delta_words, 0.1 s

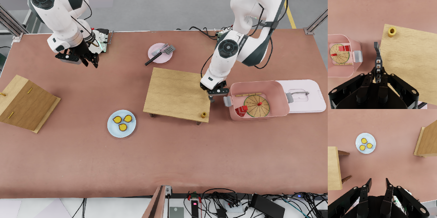R -389 707 503, 0 100 0, -98 0 18, 49. L 237 827 406, 6 100 1, -100 6 -2, 24. Camera 1046, -2 94 34, 100 2 0

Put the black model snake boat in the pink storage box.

R right 0 close 1 L right 39 up 3 away 5 ccw 2 tipleft 3 close 24
